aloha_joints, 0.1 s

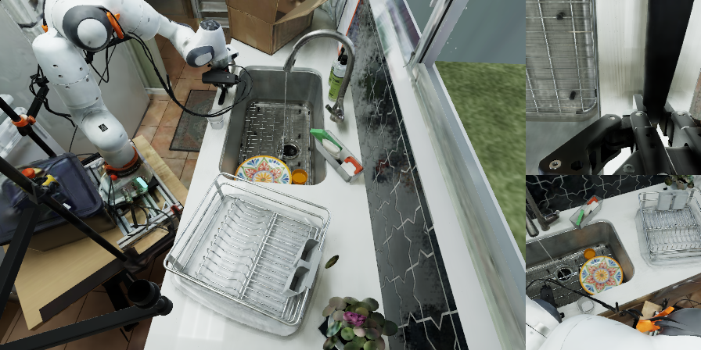R joints 4 3 0 -134 13 145 -52, -53 544 14, -14 13 -98, -71 -71 0, 17. Camera 889 0 849, -44 36 -82, 64 77 -1
[0.071, 0.049, -0.006, -2.336, 0.222, 2.536, -0.903, 0.19]

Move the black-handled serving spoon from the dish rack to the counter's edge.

[0.071, 0.036, -0.006, -2.352, 0.227, 2.545, -0.909, 0.00]
